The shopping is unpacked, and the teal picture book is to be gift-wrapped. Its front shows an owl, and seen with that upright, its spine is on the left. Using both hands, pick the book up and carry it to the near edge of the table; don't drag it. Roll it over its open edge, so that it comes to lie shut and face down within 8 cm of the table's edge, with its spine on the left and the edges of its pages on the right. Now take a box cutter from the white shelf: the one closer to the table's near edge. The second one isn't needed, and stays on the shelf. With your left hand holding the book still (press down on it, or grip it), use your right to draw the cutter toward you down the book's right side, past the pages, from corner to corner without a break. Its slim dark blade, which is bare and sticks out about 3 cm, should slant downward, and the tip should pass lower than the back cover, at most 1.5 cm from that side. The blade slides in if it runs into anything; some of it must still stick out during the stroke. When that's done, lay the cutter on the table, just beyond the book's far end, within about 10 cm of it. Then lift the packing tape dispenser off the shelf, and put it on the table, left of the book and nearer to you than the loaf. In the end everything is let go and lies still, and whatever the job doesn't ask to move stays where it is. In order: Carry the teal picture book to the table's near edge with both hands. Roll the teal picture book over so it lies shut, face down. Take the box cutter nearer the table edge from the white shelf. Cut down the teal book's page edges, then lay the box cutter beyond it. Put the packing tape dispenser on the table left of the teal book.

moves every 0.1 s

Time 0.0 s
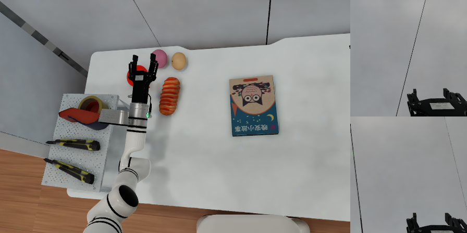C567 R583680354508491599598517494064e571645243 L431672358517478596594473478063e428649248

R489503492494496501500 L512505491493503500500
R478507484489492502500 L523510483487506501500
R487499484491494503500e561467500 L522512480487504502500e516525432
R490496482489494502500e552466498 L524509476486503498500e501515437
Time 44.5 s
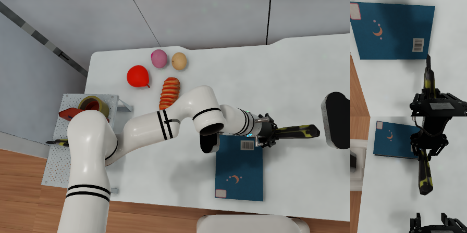C567 R556683295494599514502486599048e597574253 L521700298545589506502492600025e433614278

L510499501
L509500500
L510500499500500499490
L510500500
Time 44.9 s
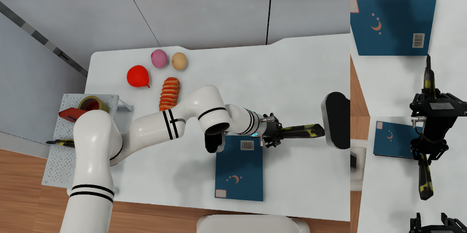C567 R556683295494599514502486599048e597574253 L524700298546589506501492600025e436614278

L506499501
L504499500
hold
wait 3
R486504501
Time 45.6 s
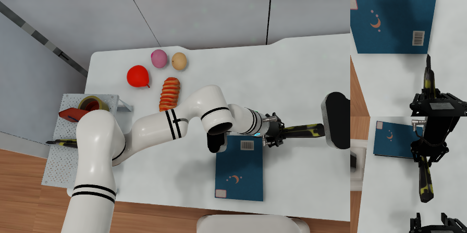C567 R556683295494599514502486599048e596574254 L525700298546589506501492600025e437615278

R472508502501500499500
R471508501
R469509500
R468510501
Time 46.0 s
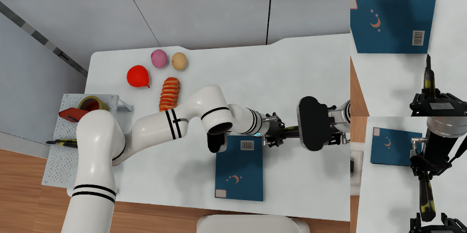C567 R545686296495599515503485599048e590576260 L525700298546589506501492600025e437615278

R472508502500499499500
R484513501
R491519501
R495514499500499500460
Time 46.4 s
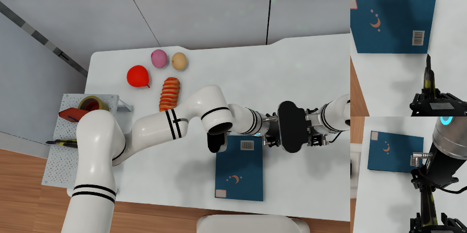C567 R538691296495599515502485599042e584580265 L525700298546589506501492600025e437615278

R497505499500500500460
R500501500500500500465
R500500499500500500470
R500500499500500500470
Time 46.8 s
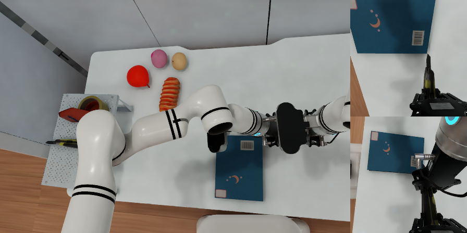C567 R538692296495599515501485599031e583581265 L525700298546589506501492600025e437615278

R500500499500500500470
L500500500500500500522
L500500500500500500522
L499500500500500500519
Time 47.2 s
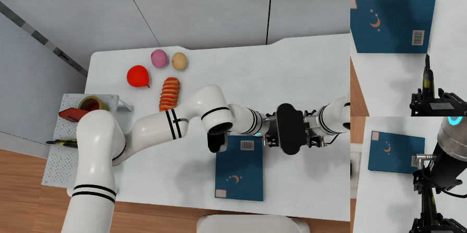C567 R538692296495599515501485599031e583581265 L525700298546589507501492600043e437615278

hold
hold
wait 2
L485499501499500498500
L470497503499500497500
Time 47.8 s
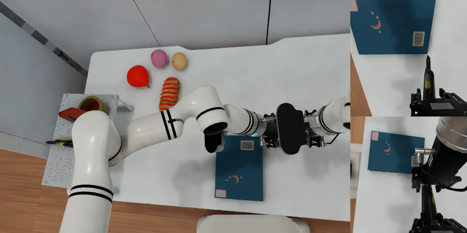C567 R538692296495599515501485599031e583581265 L522699297548588505503492600046e433615277

L464498506499499498500
R504505504497501500490 L467503498498500496500
R507511507495502500490 L469508490498501493500
R508514508494503500490 L466513487497500493500
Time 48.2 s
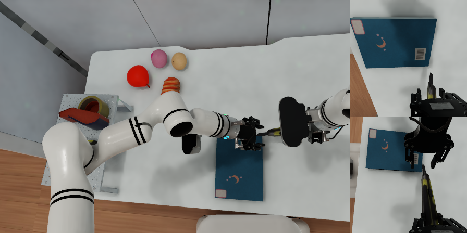C567 R540694298496599511503489599031e583583266 L509701295554584503505494600046e417618273

R507514505494502500490 L467515486497500493500
R507514506494502501490 L468516485496500493500
R507514505494502501490 L470516485496500493500e471521469
R507514506494503500490 L473519485496499493500e477524467
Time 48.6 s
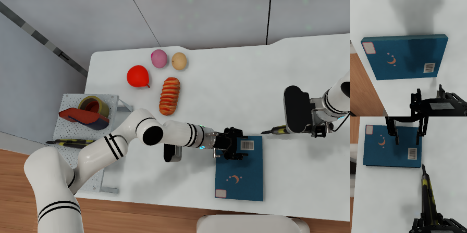C567 R544699302496600504505496600031e582589267 L498706290562578499508495600046e405625262

R506514505494502500490 L475524482496499494500
R504513505494502501490 L479523482496500494500
R502509501496502501490 L487514489497499496500
R502507501497502500490 L492513491497499497500
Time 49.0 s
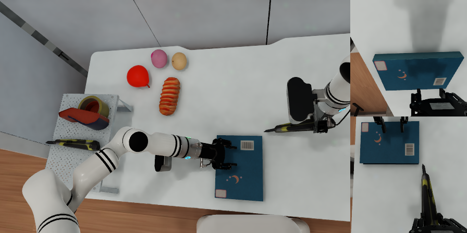C567 R546703304496600498507502600031e579595268 L491714285568574496508498600046e400631253

R502507501497501500490 L494513493498501497500
R502507502497501500490 L493514493497500497500
R500506500497500501490 L496510494498499497500
R500505501 L497508495
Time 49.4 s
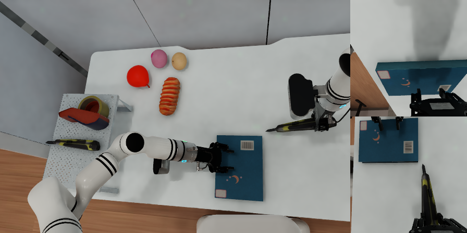C567 R548705305496600495508505600031e576598269 L488718283570571495509499600046e401635249

R500504500498501500490 L497507495
R500504500 L497506497499500499500
R499503501498500501490 L497506497499501498500
R499503501 L498506497
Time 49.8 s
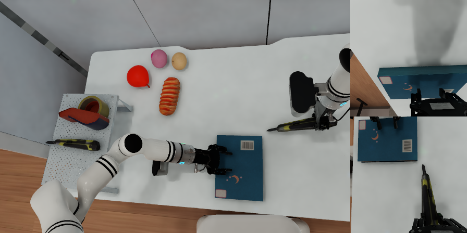C567 R548706306496600493509507599031e575600269 L487721282571570494509499600046e402637248

R500503500 L499505496
R499502498 L500503498
R499501498
R498501499
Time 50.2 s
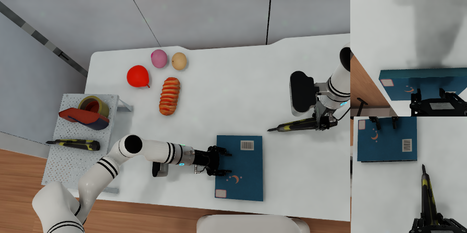C567 R549707306496600493509508599031e574601269 L486722281571570494509500600046e402637247

hold
hold
hold
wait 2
R498502500 L500502499
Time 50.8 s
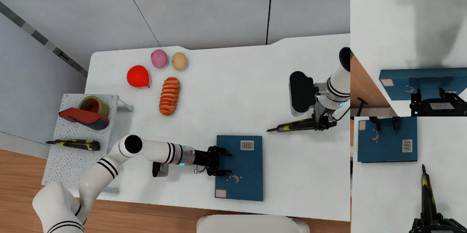C567 R548707306495600492509508599031e574601270 L486722281571570494509500600046e402638247

R496504501499500499490 L500505499
R496504501 L499506499
R496503500 L498506500
R498501490498501500490 L498505500
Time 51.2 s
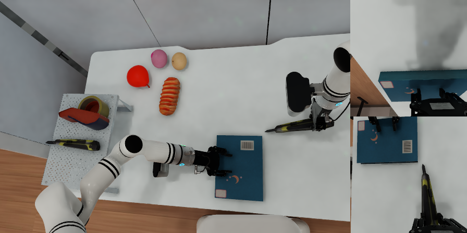C567 R546708305496600491509509599031e572603270 L486723281572569493509500600046e403638247

R499500482496502500490 L498504500
R500500471494503500490 L498504500
R500500466493504500490 L498504500
R500500475495502500490 L498504500
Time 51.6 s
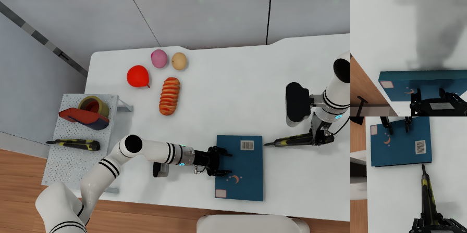C567 R545709294495598483513517598031e576601269 L486723281572569493509500600046e403638247

R501500476496503500490 L498504500
R500500469494504500490 L498504500
R501500475495502500490 L498504500
R501500476495503500490 L498504500
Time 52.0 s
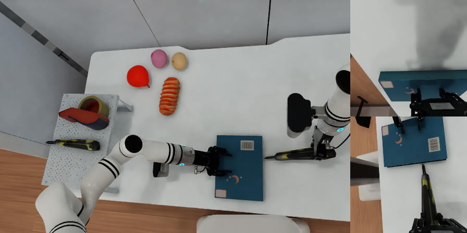C567 R544709284493597477517524595031e579601268 L486723281572569493509500600046e403638247

R499500469494504500490 L498504500
R500500474495503500490 L498504500
R500500475495503500490 L498504500
R500500470494504499490 L498504500
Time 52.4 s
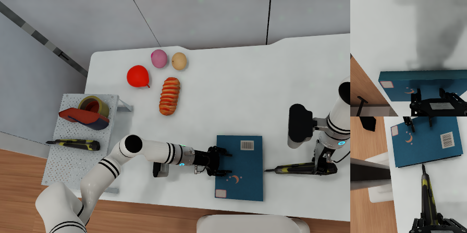C567 R544709273492595469522532592031e582600266 L486723281572569493509500600046e403638247

R500500474495502500490 L498504500
R499500475496502500490 L498504500
R499500469494504500490 L498504500
R500500474495503500490 L498504500
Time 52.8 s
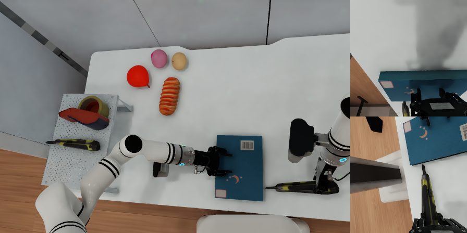C567 R543709261490592462525539589031e585601265 L486723281572569493509500600046e403638247

R500501475495503500490 L498504500
R499501469494504500490 L498504500
R500500475495503500490 L498504500
R500500481496502500490 L498504500
